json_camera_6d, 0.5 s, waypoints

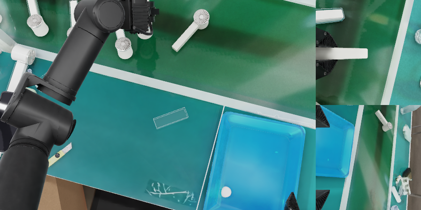R 374 201 770, 0 -67 74, 100 2 2, 108. L -40 -288 987, 5 -29 96, 100 0 -5, 22. Camera 1013, 0 -19 -98
{"right": {"position": [0.374, 0.201, 0.770], "rotation": [0.030, -0.743, -0.668, 1.000, 0.025, 0.018], "gripper": 0.108}, "left": {"position": [-0.040, -0.288, 0.987], "rotation": [-0.014, -0.957, -0.288, 0.999, 0.001, -0.053], "gripper": 0.022}}

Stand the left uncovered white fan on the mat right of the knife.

{"right": {"position": [0.374, 0.201, 0.770], "rotation": [0.030, -0.743, -0.668, 1.000, 0.025, 0.018], "gripper": 0.108}, "left": {"position": [-0.045, -0.261, 0.945], "rotation": [-0.016, -0.957, -0.289, 0.999, 0.000, -0.052], "gripper": 0.000}}
